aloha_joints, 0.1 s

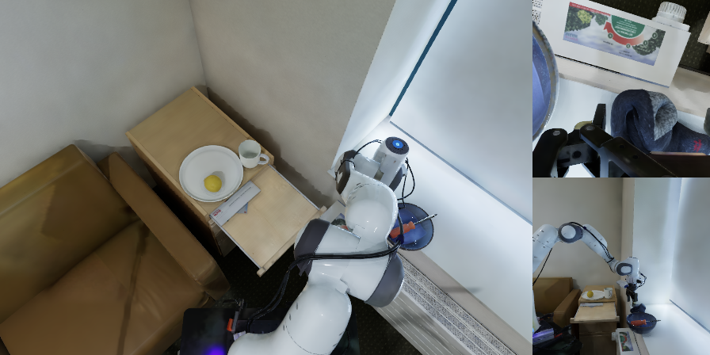R joints -30 36 0 -99 0 134 0, 573 -333 124, -2 1 -100, 51 86 -1, 89. Camera 66 46 1290, 44 -1 -90, 1 -100 2
[-0.519, 0.634, -0.007, -1.731, -0.007, 2.342, -0.005, 1.00]

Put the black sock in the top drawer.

[-0.524, 0.684, -0.007, -1.758, -0.001, 2.438, -0.005, 1.00]
